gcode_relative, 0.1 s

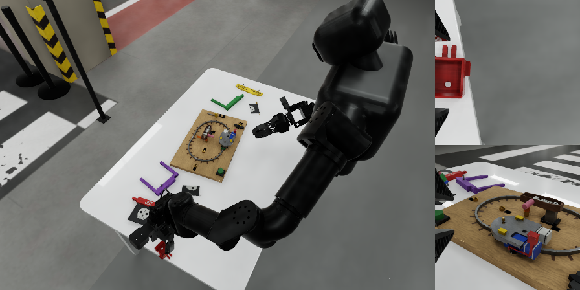R 308 -65 143, 72 51 -48, -34 -34 -87, 29. L 398 561 63, 4 25 -97, 99 -16 0, 64. Camera 49 745 1082, 31 -55 -78, -87 -50 0

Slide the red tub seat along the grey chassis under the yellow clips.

T1 G91 G1 X0.0 Y0.0 Z0.0 A0.0 B0.0 C0.0 S29.7
T2 G91 G1 X0.0 Y0.0 Z0.0 A0.0 B0.0 C0.0 S63.8
